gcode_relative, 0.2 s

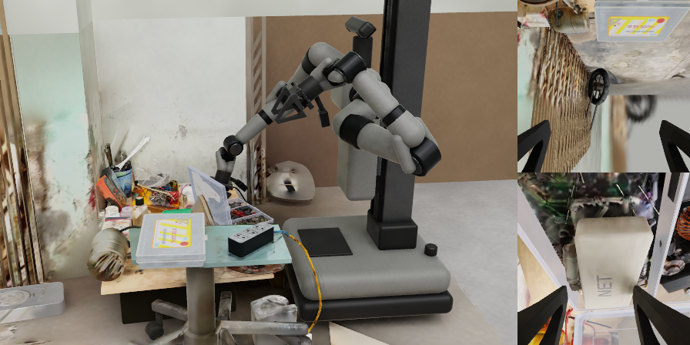R 436 -336 44, 32 13 -94, -33 94 2, 54. L 275 242 538, 78 -2 -63, 2 100 -1, 89. Camera 489 1797 946, -10 -93 -34, -99 10 0

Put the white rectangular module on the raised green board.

T1 G91 G1 X4.3 Y-0.5 Z2.0 A0.0 B-0.2 C0.0 S54.9
